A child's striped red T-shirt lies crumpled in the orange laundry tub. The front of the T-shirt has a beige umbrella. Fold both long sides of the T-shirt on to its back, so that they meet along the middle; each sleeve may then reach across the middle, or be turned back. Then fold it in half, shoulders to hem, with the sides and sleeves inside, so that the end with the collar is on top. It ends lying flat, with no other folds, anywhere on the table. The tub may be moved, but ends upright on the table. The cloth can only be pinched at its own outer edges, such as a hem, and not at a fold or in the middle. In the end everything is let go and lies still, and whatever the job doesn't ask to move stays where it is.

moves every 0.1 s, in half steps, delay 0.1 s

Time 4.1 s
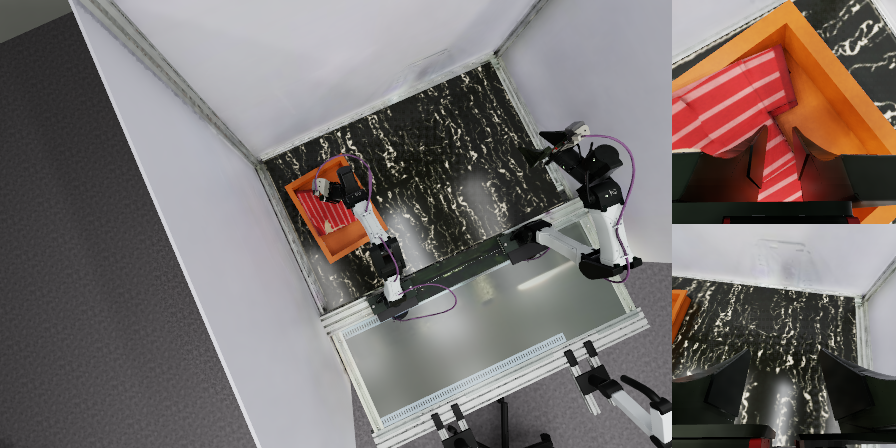C586 R656745333445530578583503556084 L482820303420559511512498599030

L486466499505486515500
L488468499503488513500
L488472499501490513500
L493482496500494508500
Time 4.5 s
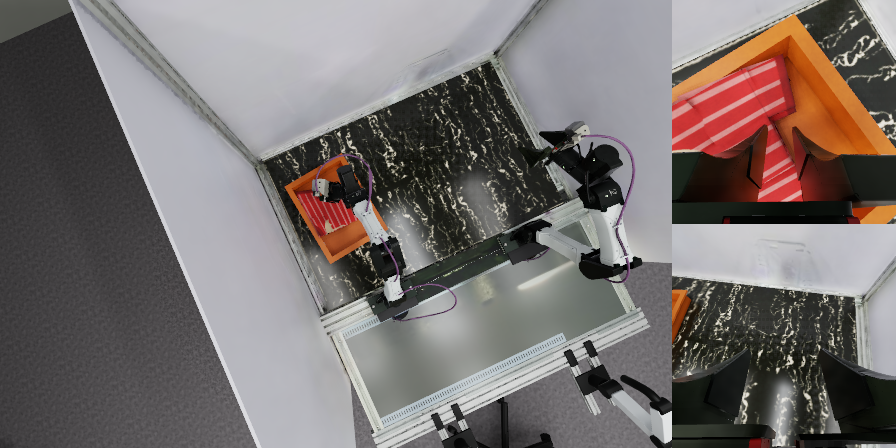C586 R656745333445530578583503556084 L481817304417555509508495600030

L495492495499496506500
L497500493
L499502496
hold
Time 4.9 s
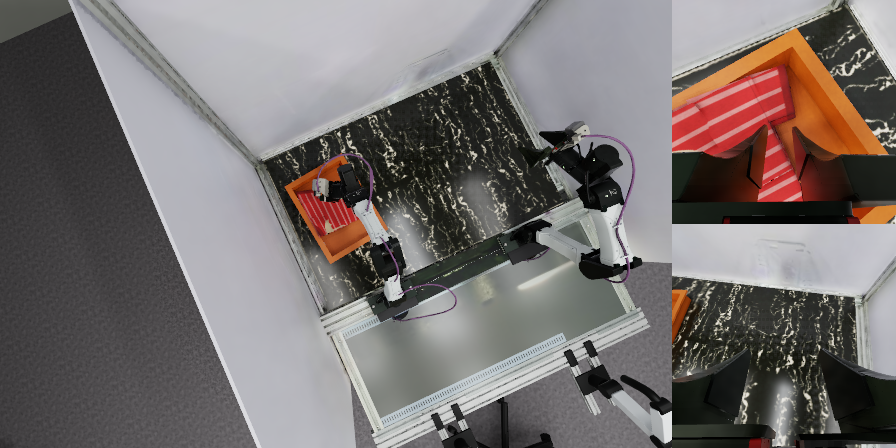C586 R656745333445530578583503556084 L480815303415552507505496600030

L502504498
L502504498
L502504498
L502504498
L502504498
L502504498
L502504498
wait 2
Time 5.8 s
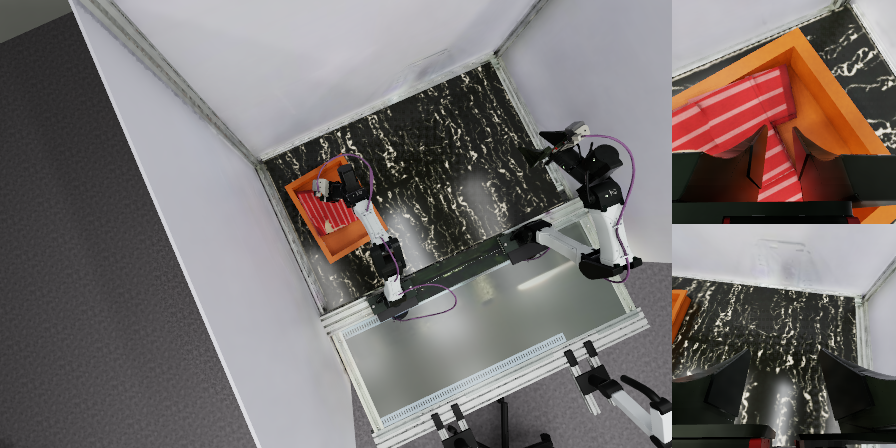C586 R656745333445530578583503556084 L480816303415552506505496600030

hold
L501498504
L501496504
L501498504
L482506517498486500500
L463516531496472501500
L443524543493458503500
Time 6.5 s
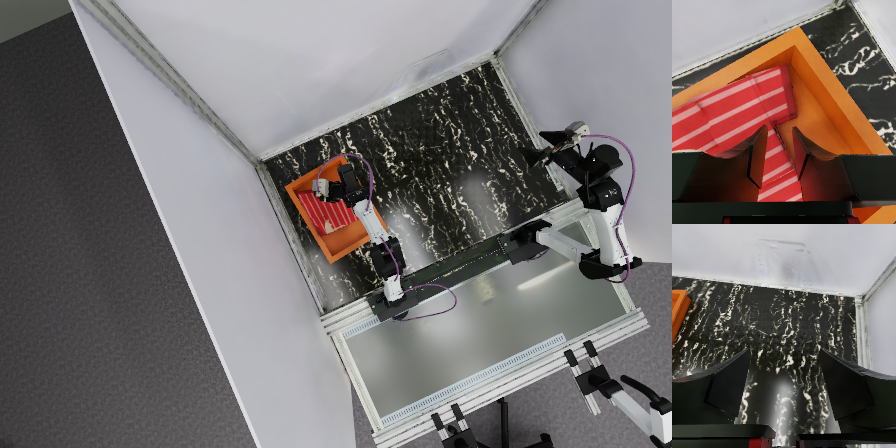C586 R656745333445530578583503556084 L479815306415553505503495600030

L438538529487450501500
L449544489482458500500
L460538456480470500500
L469534438480480496500
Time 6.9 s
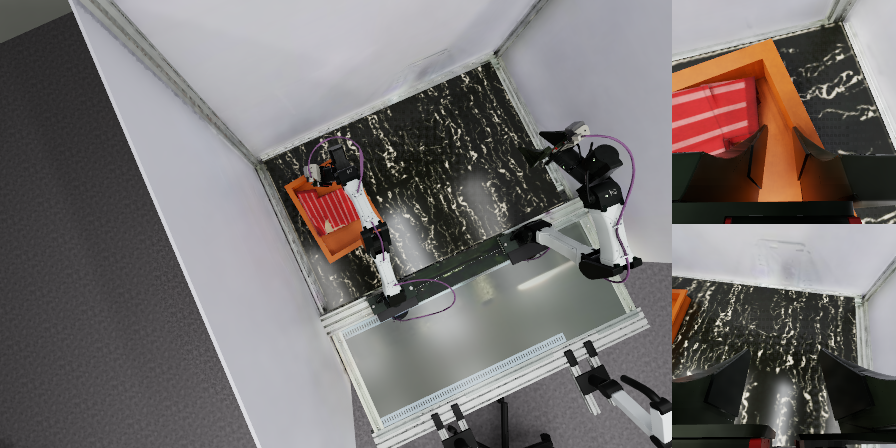C586 R656745333445530578583503556084 L472820316415553493488495599029

L464520451489486495500
L465520466491490496500
L471526473491492494500
L482526480493494494500
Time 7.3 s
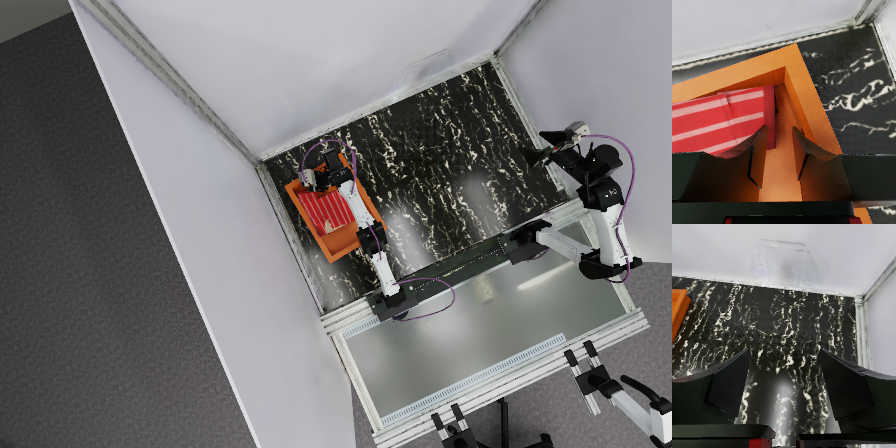C586 R656745333445530578583503556084 L468823311417554485482500598029

L490524481493496494500
L495520485493498494500
L497516485495498495500
L497516485495498495500
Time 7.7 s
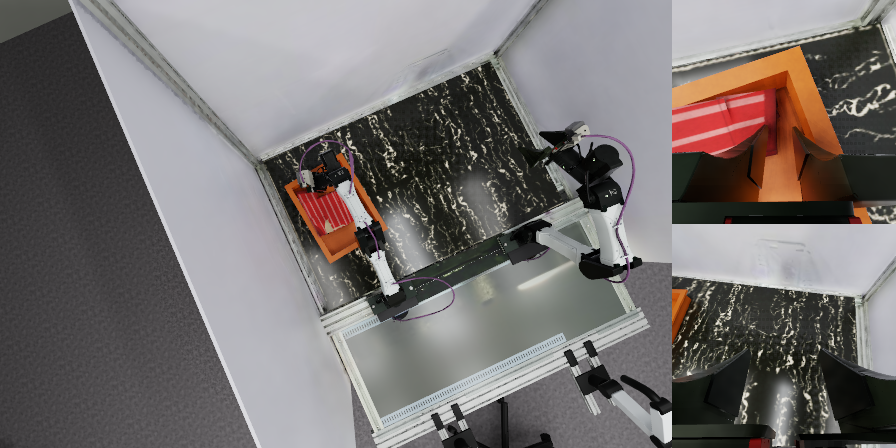C586 R656745333445530578583503556084 L466824310418554484481500598029

L495516485495498495500
L495516485495498495500
L495514485495498497500
L499514487495498497500
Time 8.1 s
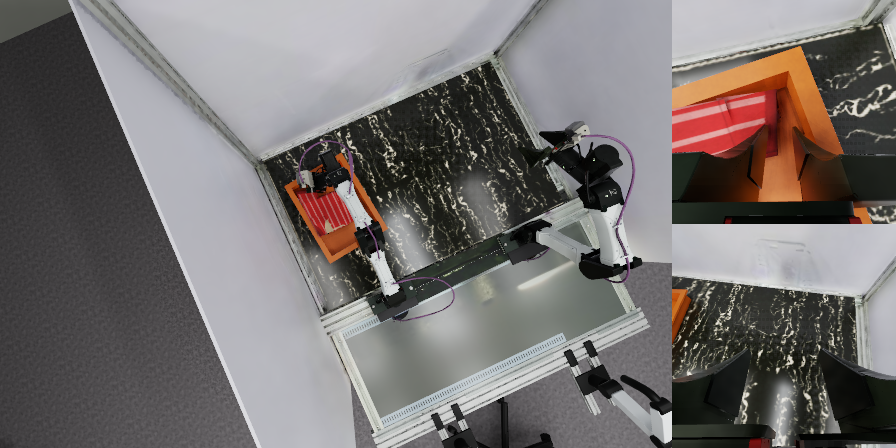C586 R656745333445530578583503556084 L466825310418555484481500598029

L502512492
L505510497
L502508498
L502504502
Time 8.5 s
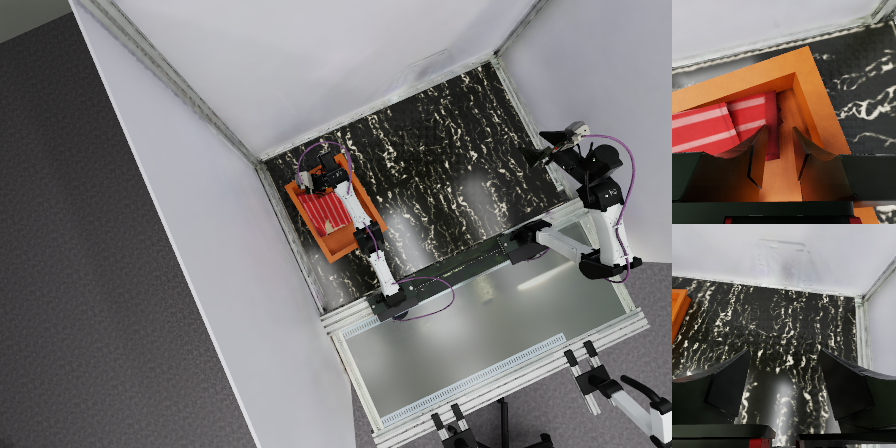C586 R656745333445530578583503556084 L466826308419556482481503598029

hold
L501498504
L501498504
hold
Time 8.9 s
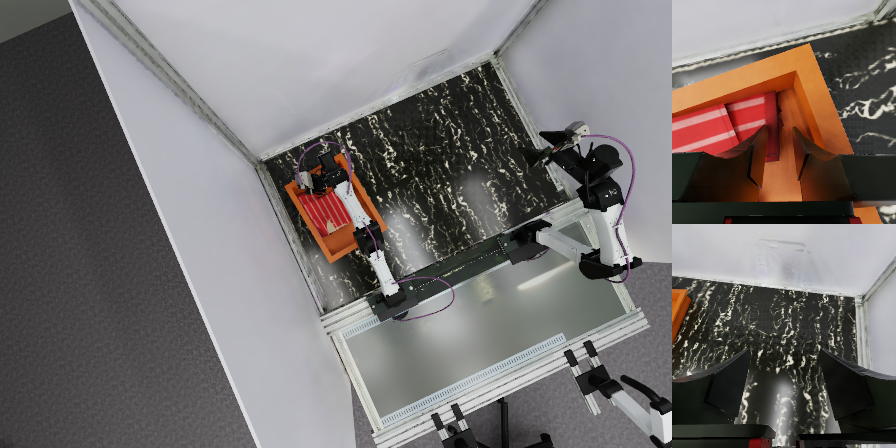C586 R656745333445530578583503556084 L466827308419556482481504598029

hold
hold
hold
hold
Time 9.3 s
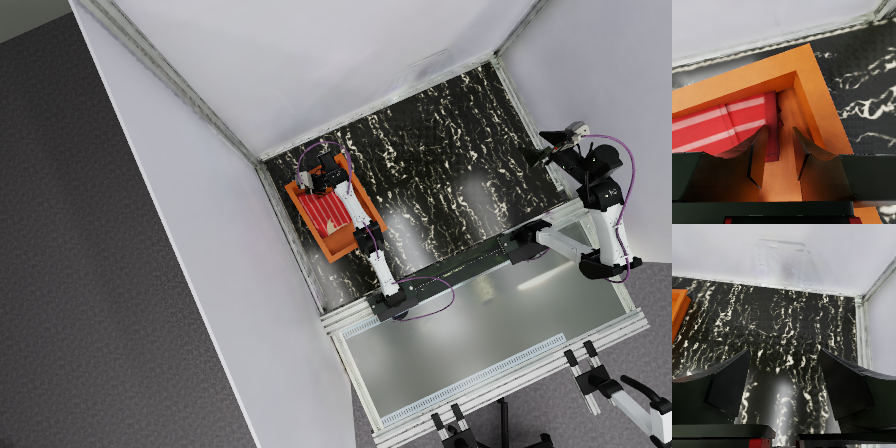C586 R656745333445530578583503556084 L466827308419556482481504598029

hold
hold
hold
hold
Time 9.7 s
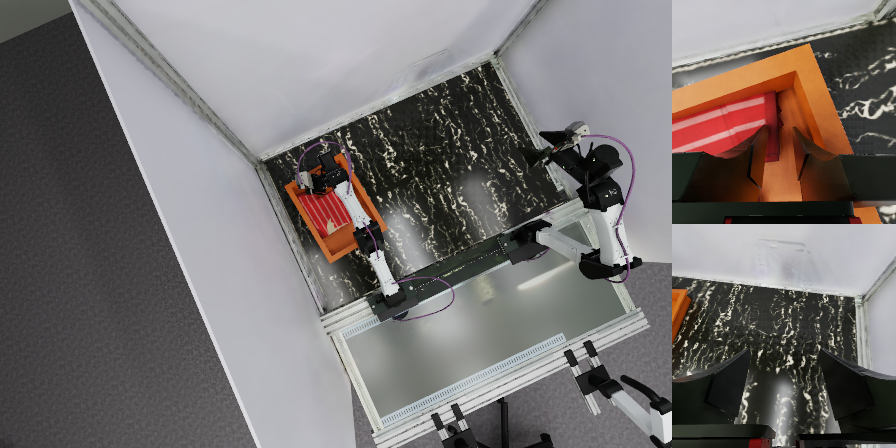C586 R656745333445530578583503556084 L466827308419556482481504598029

hold
hold
hold
hold
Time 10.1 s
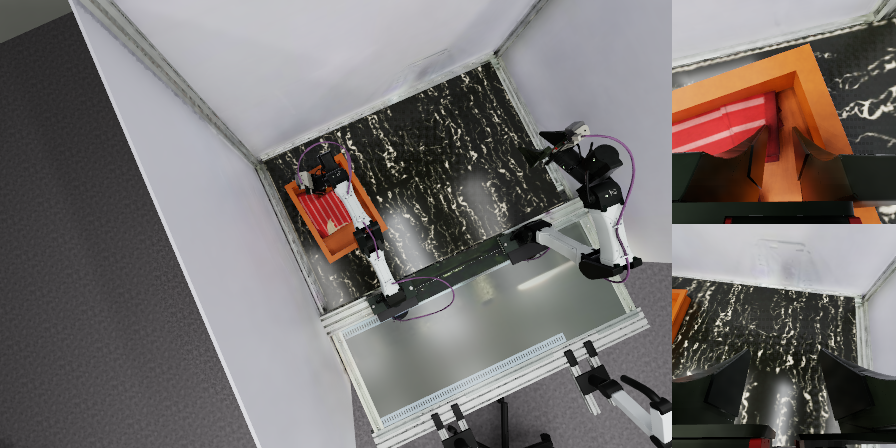C586 R656745333445530578583503556084 L466827308419556482480504598029

hold
hold
hold
hold
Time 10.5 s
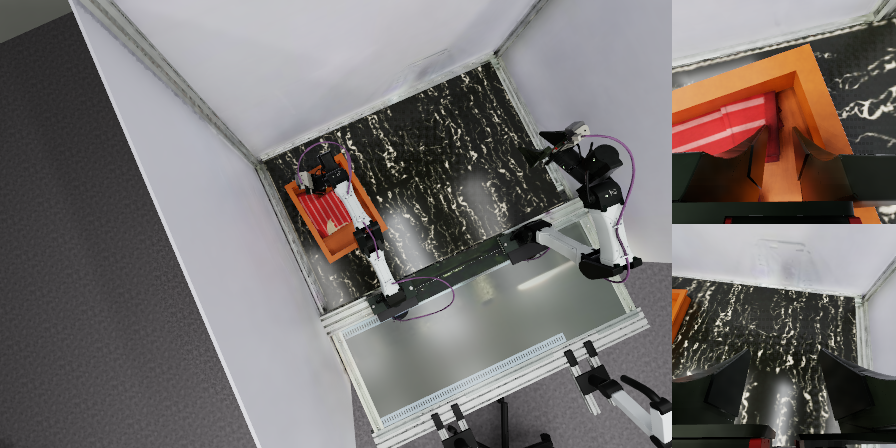C586 R656745333445530578583503556084 L466827308419556482480503598029

hold
L501494494
L505488489
L505488489
L504488491
L503488495
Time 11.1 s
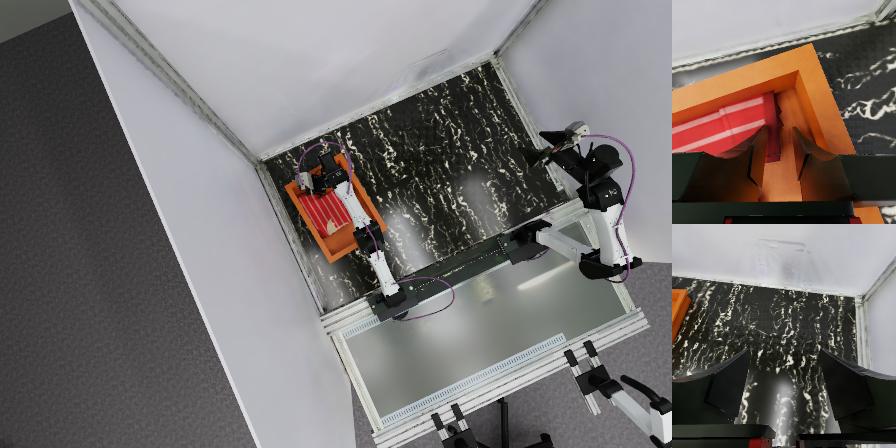C586 R656745333445530578583503556084 L466827307419555481480504598029

L503488495
L503486495
L503488495
L503488497
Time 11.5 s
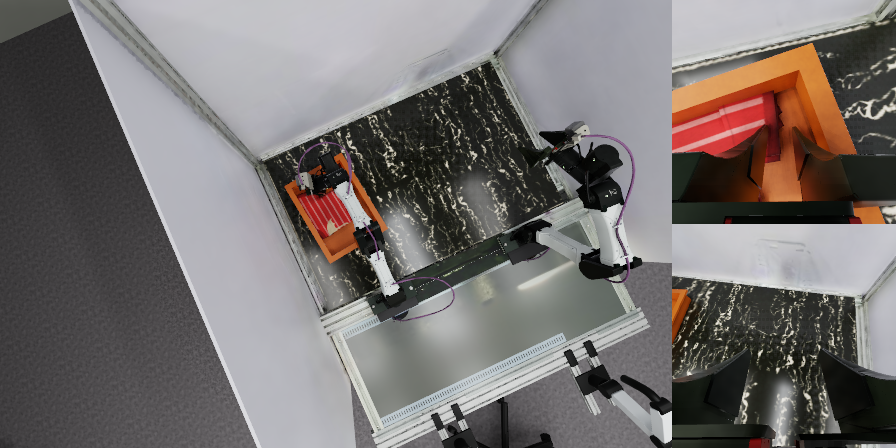C586 R656745333445530578583503556084 L466827307419555481480504598029

L502488498
L502488500
L502488500
L500488502
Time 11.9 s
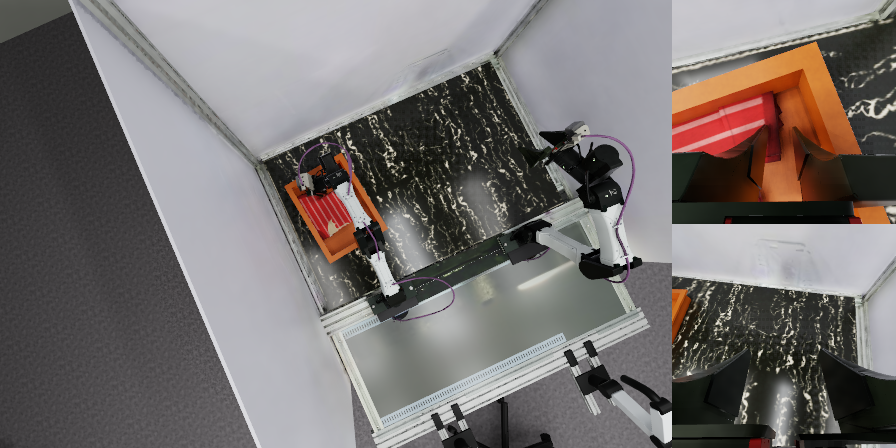C586 R656745333445530578583503556084 L466827306419556481480505598029

L499490504
L499490504
L499490504
L499490504
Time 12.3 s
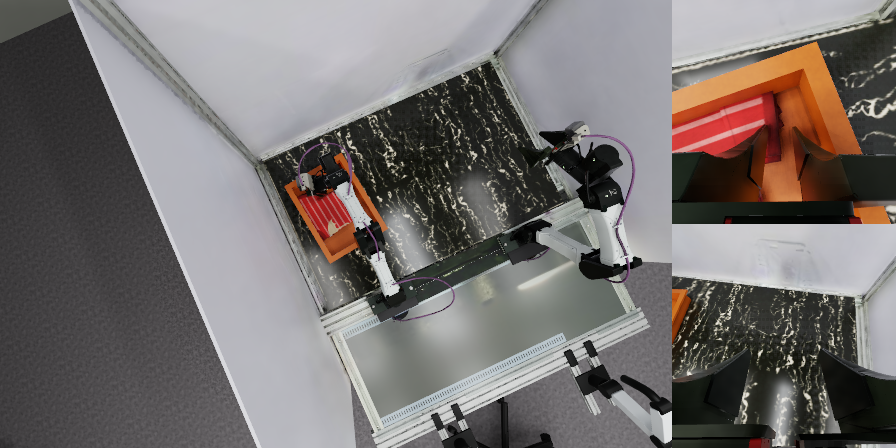C586 R656745333445530578583503556084 L467827306419556481480504598029

L497492503
L498492502
L498492502
L499492504
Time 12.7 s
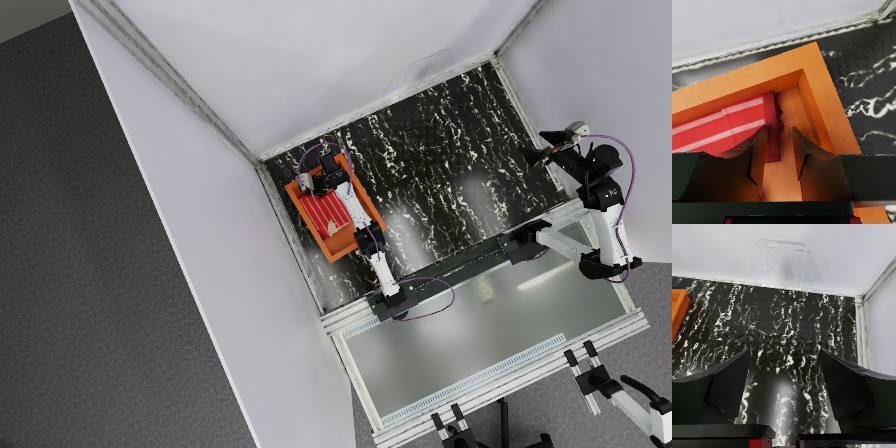C586 R656745333445530578583503556084 L467826306419556482480504598029

L500492502
L498494502
L498494502
L498494502
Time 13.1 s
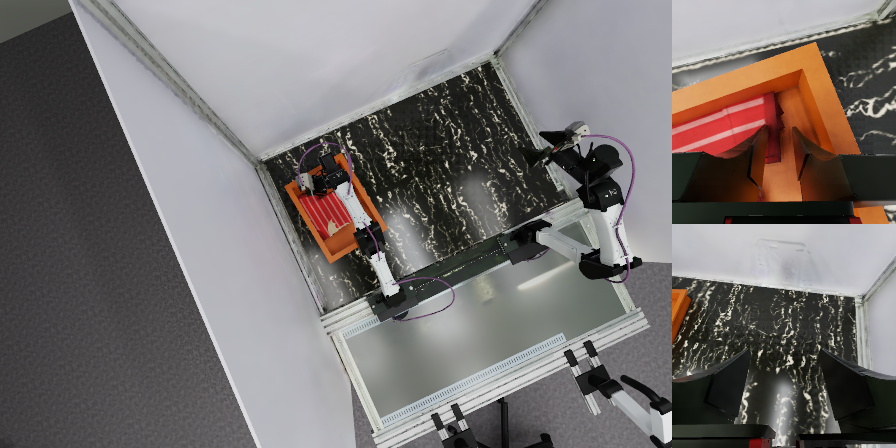C586 R656745333445530578583503556084 L467826306419556482480504598029

L498494502
L498496502
hold
hold
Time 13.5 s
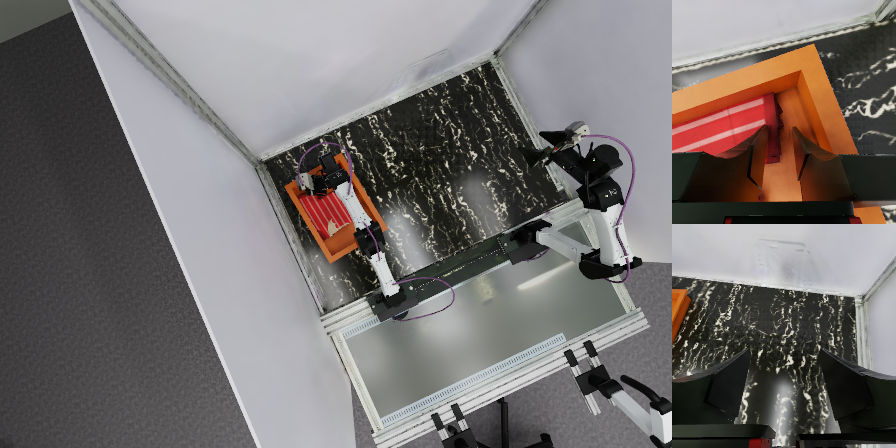C586 R656745333445530578583503556084 L466826307419556482480503598029

hold
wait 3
L502494500
L502488500
L502488498506500501500
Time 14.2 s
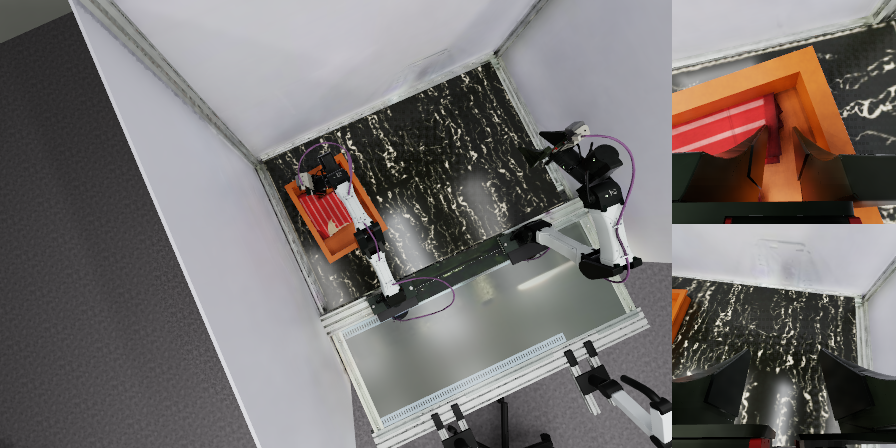C586 R656745333445530578583503556084 L466825307419556483480502598029

L504496493512498503500
L505506487510500502500
L503506495512500503500
L499508504512500503500
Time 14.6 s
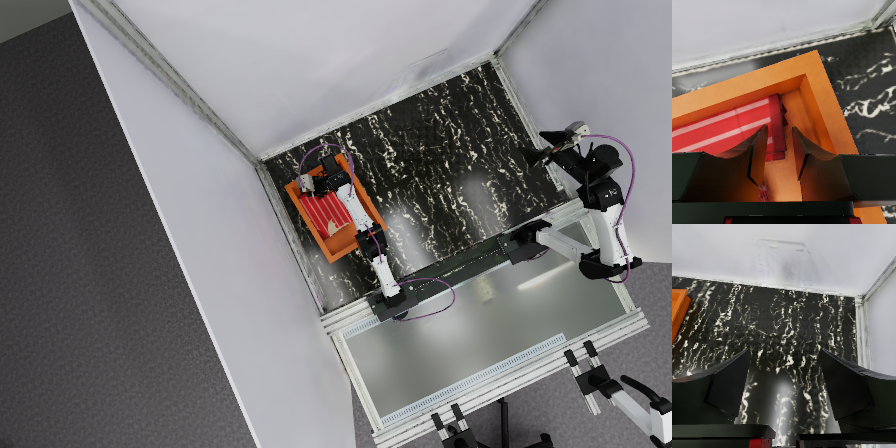C586 R656745333445530578583503556084 L467822305418555484480500598029

L499514506508500502500
L500520502
L502520500
L502518498
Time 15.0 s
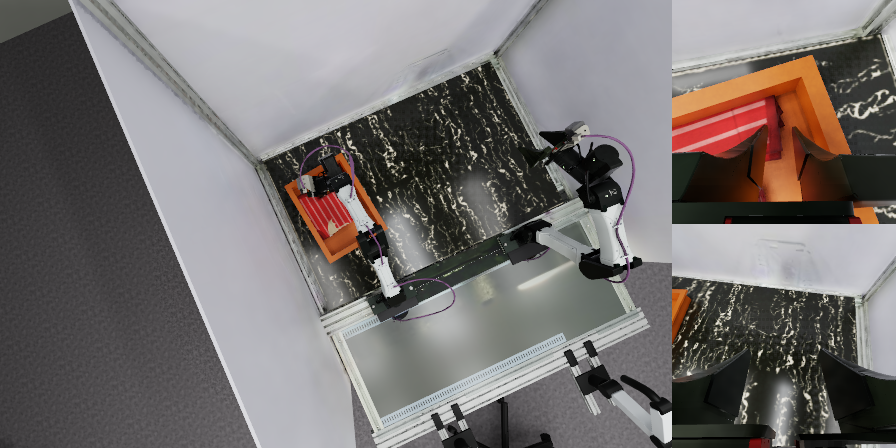C586 R656745333445530578583503556084 L467821306417554486481496598029

L502516498
L502516498
L502510500
L500506500
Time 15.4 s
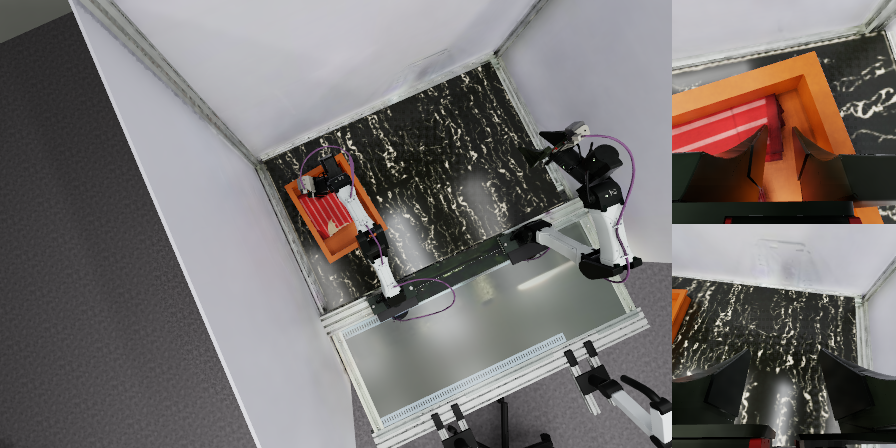C586 R656745333445530578583503556084 L467823306418555486481497598029

L500502500
hold
hold
hold
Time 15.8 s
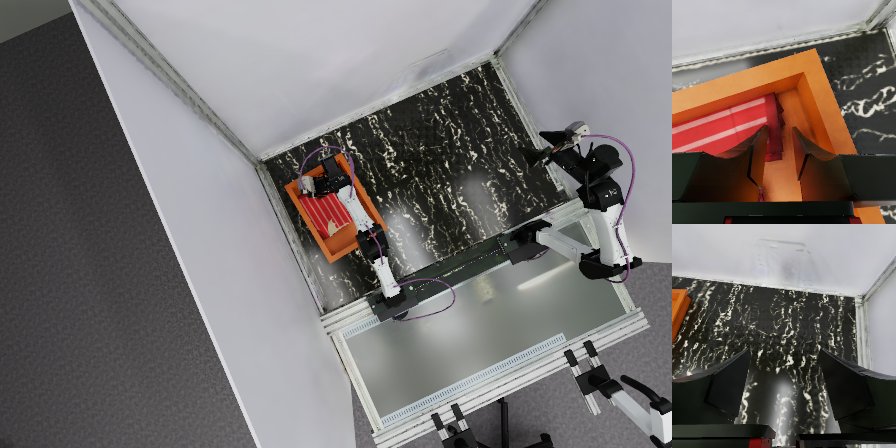C586 R656745333445530578583503556084 L467824306418555486481496598029

hold
L499502496
L500506492
L500504492
L499502496
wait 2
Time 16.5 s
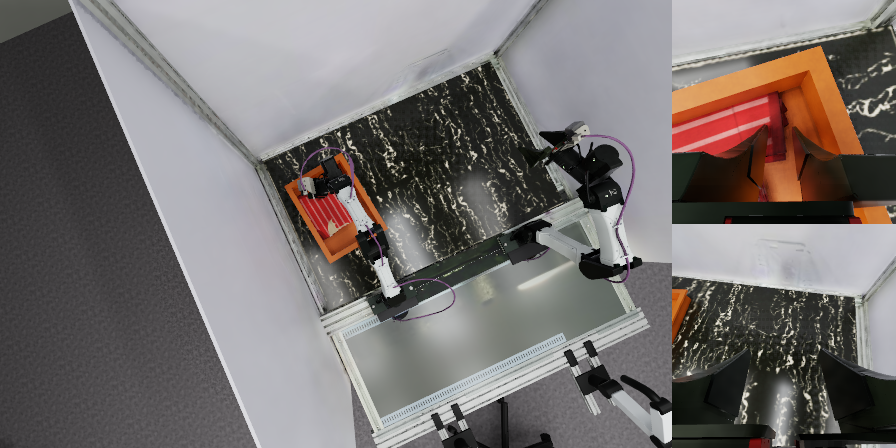C586 R656745333445530578583503556084 L467825305418555486481496598029

hold
hold
L498498500500500500470
L498498500500500500470
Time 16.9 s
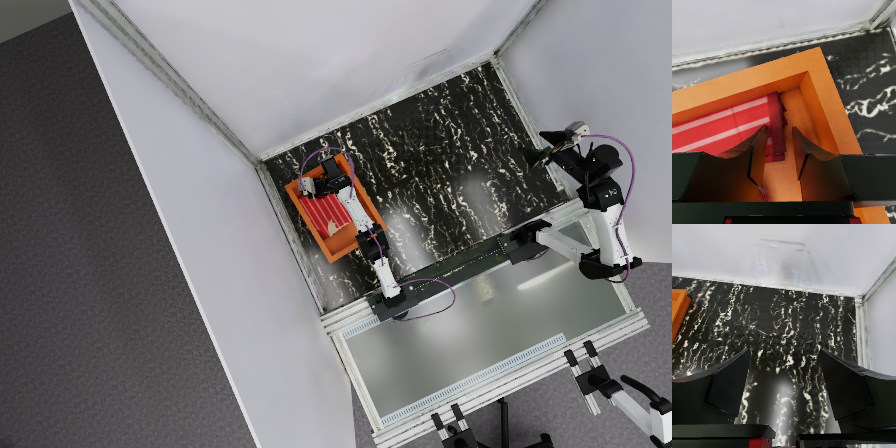C586 R656745333445530578583503556084 L467825305418555486481496598024

L500500500498500500481
L498498498498500500488
L498498498498500500488
L498498498498500502488
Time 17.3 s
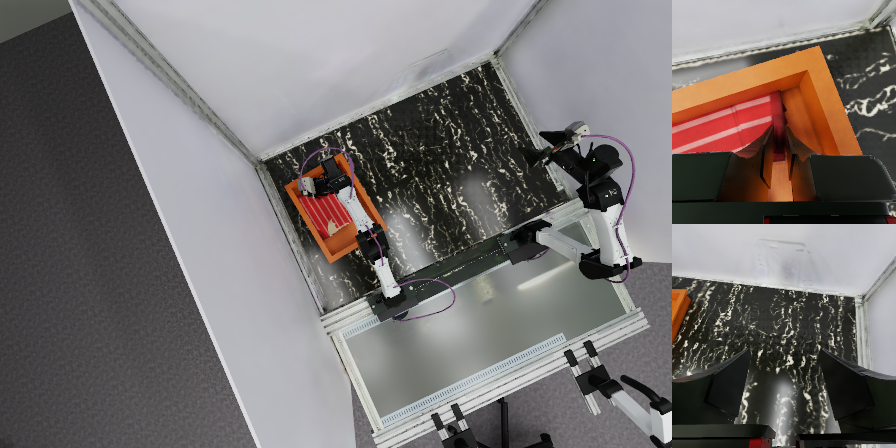C586 R656745333445530578583503556084 L468825305418556486481496598012

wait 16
L503484495503500503490
L506468491507502506490
L516430483514508509490
L525398481523512515490
L530370484533516519490
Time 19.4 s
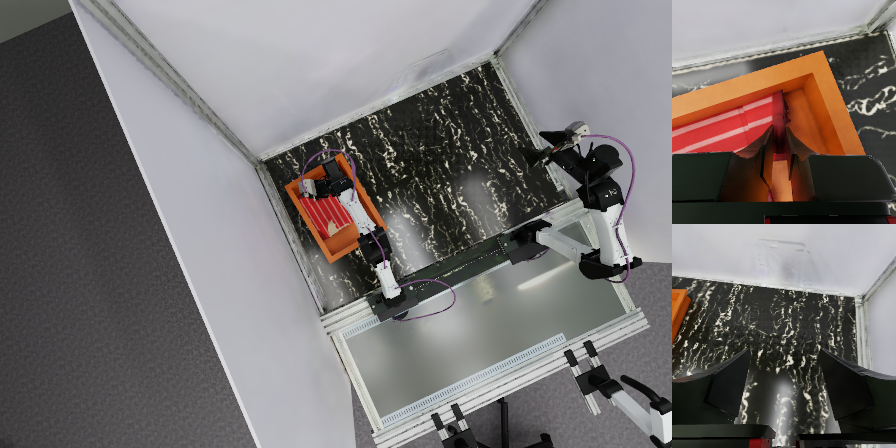C586 R656745333445530578583503556084 L469820302417554488482495598012

L532358493540518523490
L533358499544520524490
L538368504541522526490
L543374511536528522490
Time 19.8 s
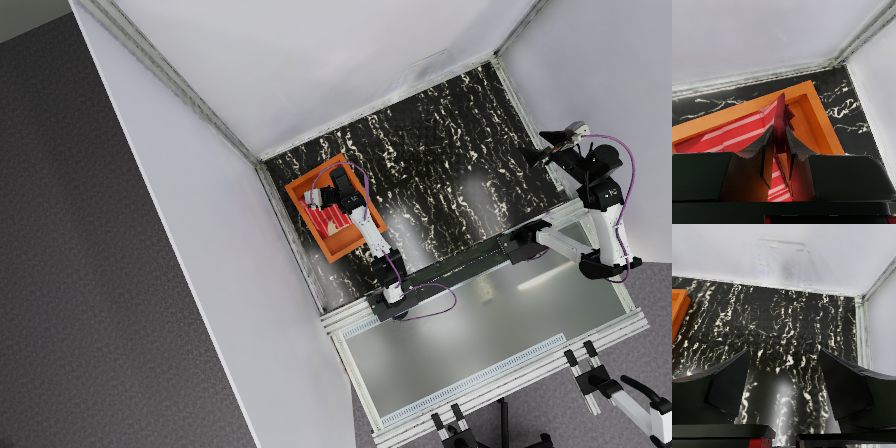C586 R656745333445530578583503556084 L473794294410544501490476597012

L545374518530532521490
L548374531521540517490
L552374542513548513490
L558378552506556511490
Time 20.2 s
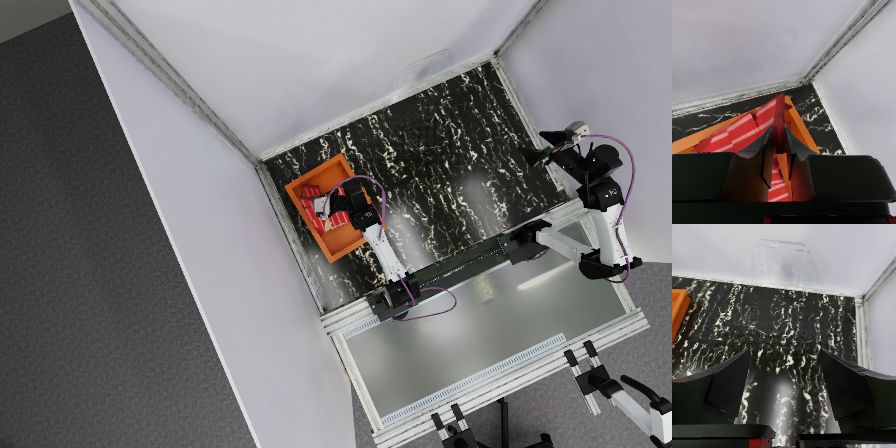C586 R656745333445530578583503556084 L479771291406532515503466594012

L561380558500560510490
L563368565499564514490
L568360564498566518490
L574364563495566521490
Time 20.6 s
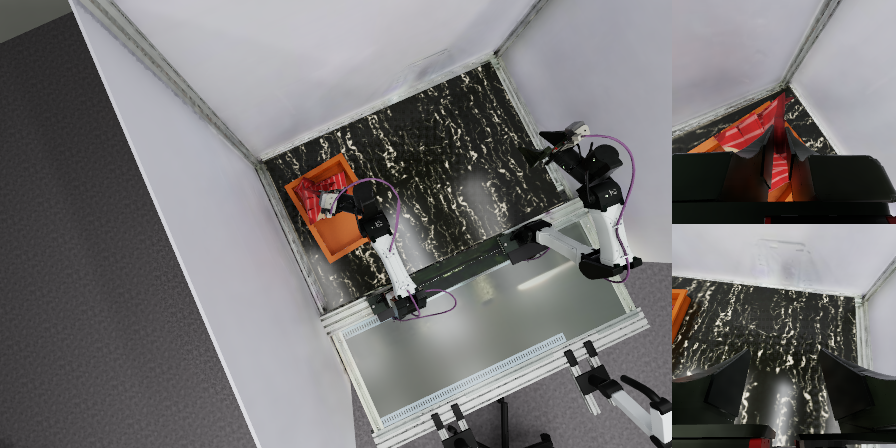C586 R656745333445530578583503556084 L484754294408526531522468592012

L578368562493566523490
L591386577492570525490
L603402588490572526490
L622426605490576528490
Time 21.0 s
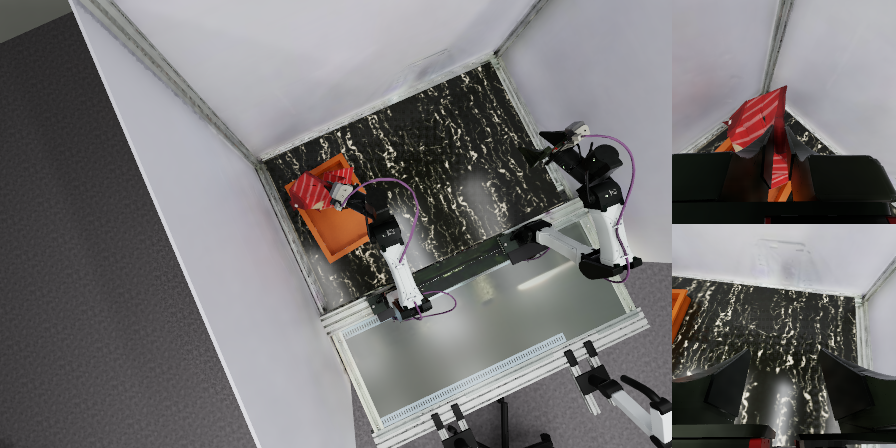C586 R656745333445530578583503556084 L493732300416516552548477584012

L634438616489578530490
L638446625490578535490
L639452631492578537490
L638458637493576539490
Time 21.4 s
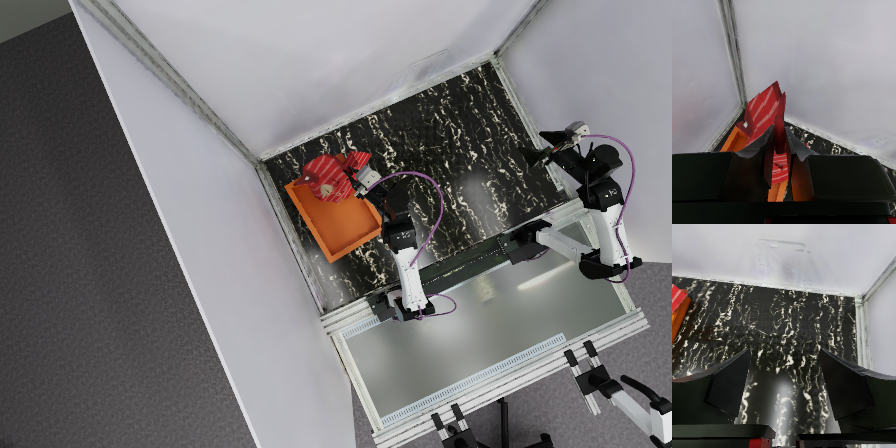C586 R656745333445530578583503556084 L508722308430509571570489570012

L639458639497574540490
L644450638503572542490
L647442633507572544490
L646438626511568543490
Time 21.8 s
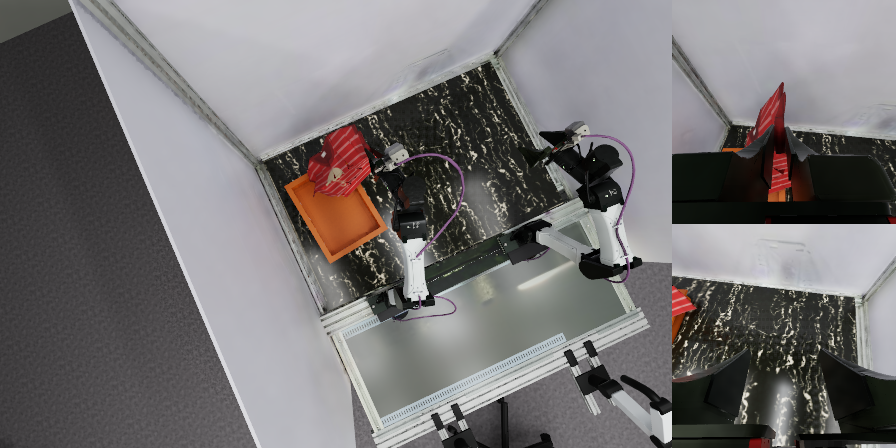C586 R656745333445530578583503556084 L525716322450504587587507550012

L646440620513566544490
L625456603512558538490
L606474587510550531490
L578494564506538520490
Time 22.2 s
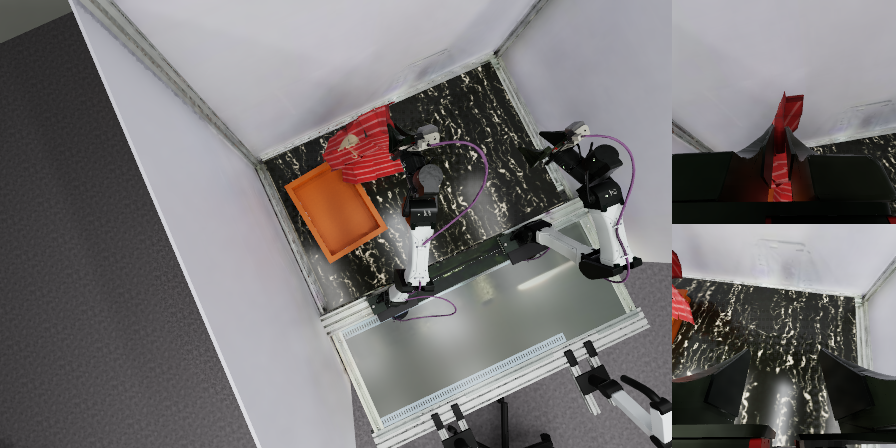C586 R656745333445530578583503556084 L541706336471492595593523530012

L561502548503530513490
L553508538503526507490
L549508537503524503490
L547508537504524501490
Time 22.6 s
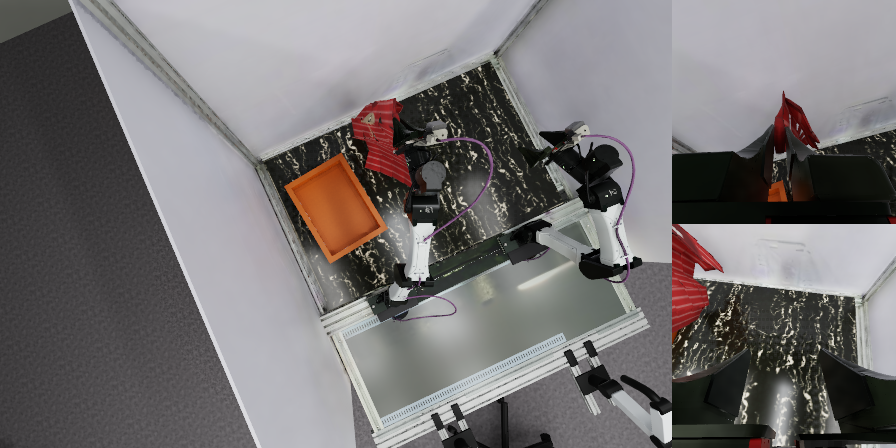C586 R656745333445530578583503556084 L543705337474492596592528527012

L547508537504524501490
L544510534504522501490
L533504526504518501490
L522494513506514499490
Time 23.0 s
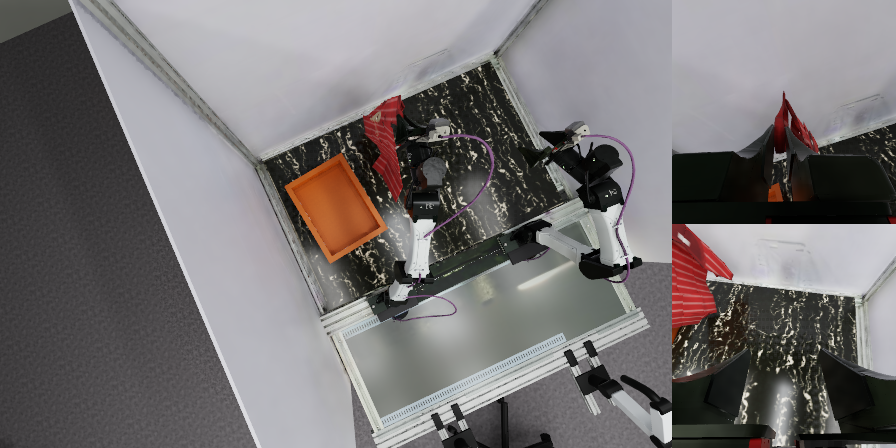C586 R656745333445530578583503556084 L547708341481493598594529520012

L511486505508508500490
L504486499506504499490
L498492498
L497502497
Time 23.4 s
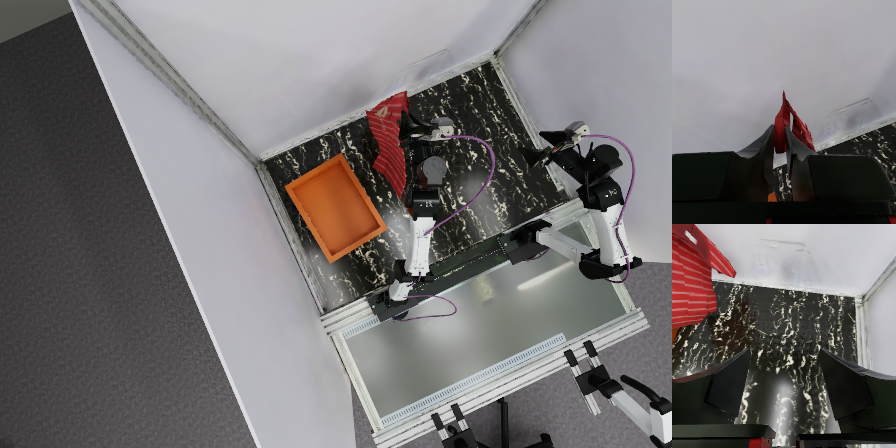C586 R656745333445530578583503556084 L549706342486489598594528517012

L495504497
L495506497
L495504497
L495504497
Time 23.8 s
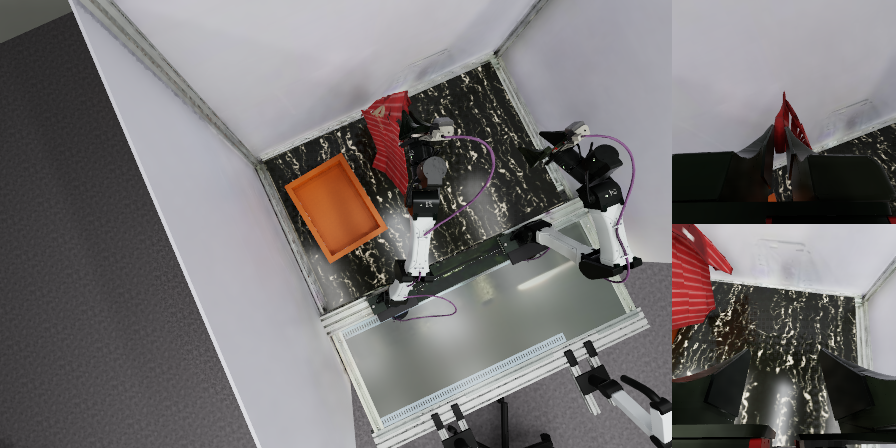C586 R656745333445530578583503556084 L549706342486489598594528516012

L495500495
L495500495
L495500495
L497500495
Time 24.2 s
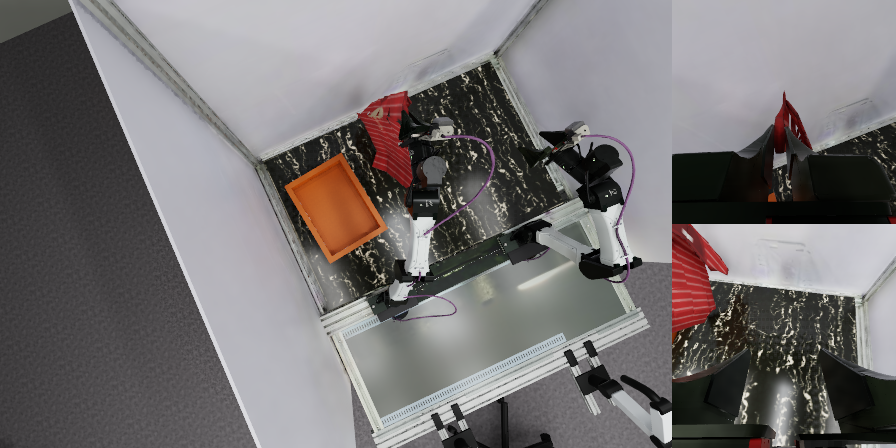C586 R656745333445530578583503556084 L549706342486489598594528516012

L499500496
hold
hold
L499498496
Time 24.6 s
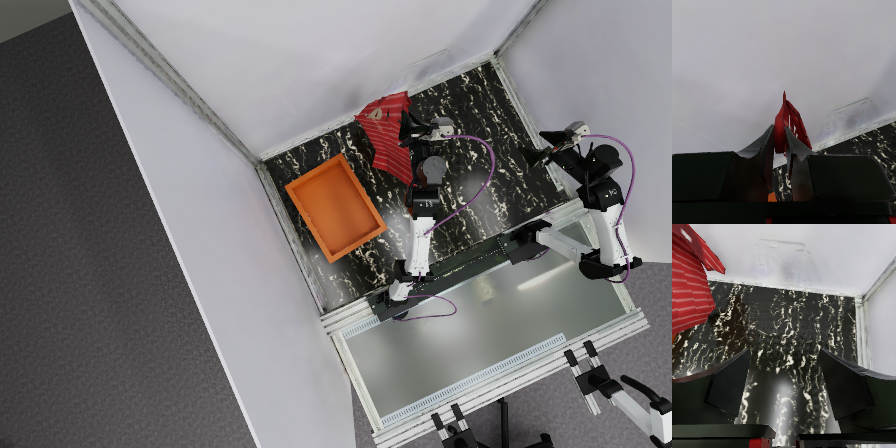C586 R656745333445530578583503556084 L549706342486490598594528516012

L499498496
L499496496
L499494496
L499490496
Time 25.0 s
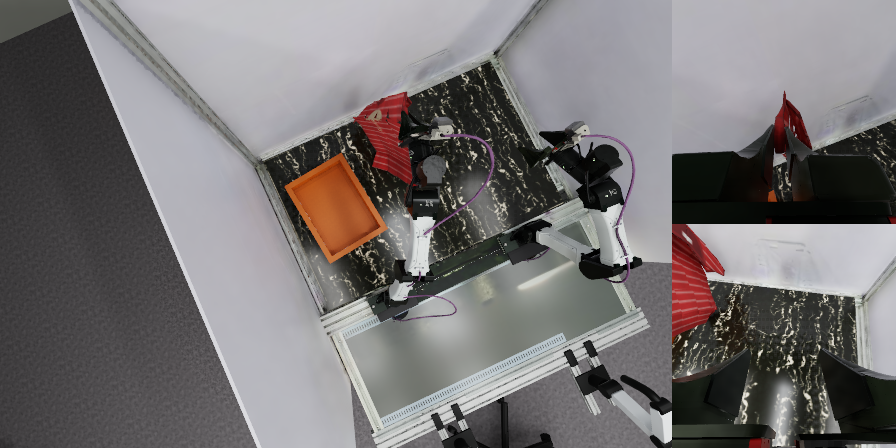C586 R656745333445530578583503556084 L549708343486491599595528516011

L499488496
L499490496
L499488496
L499488496
L501488496
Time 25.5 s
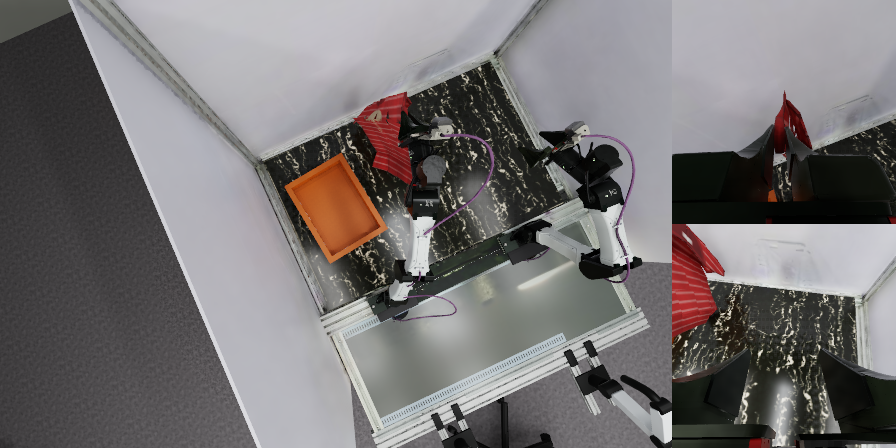C586 R656745333445530578583503556084 L549708343486491599595528516011

L501490496
L501490496
L500494498
L500496498
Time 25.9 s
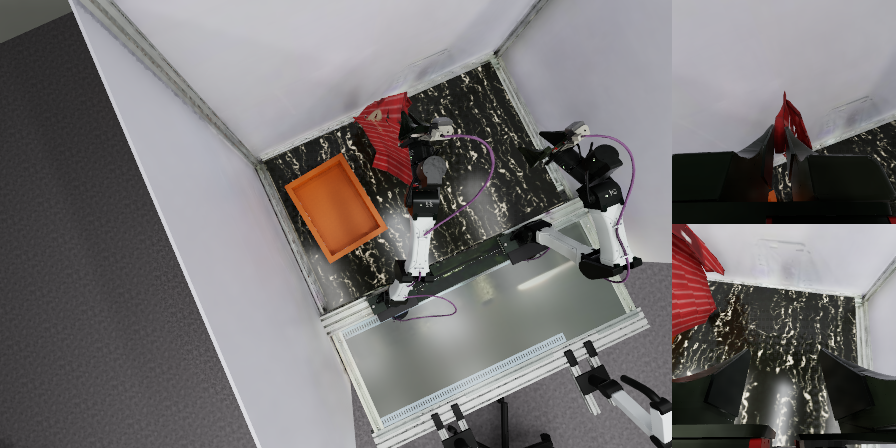C586 R656745333445530578583503556084 L549707342486491599595528516011

L500496500
hold
hold
hold
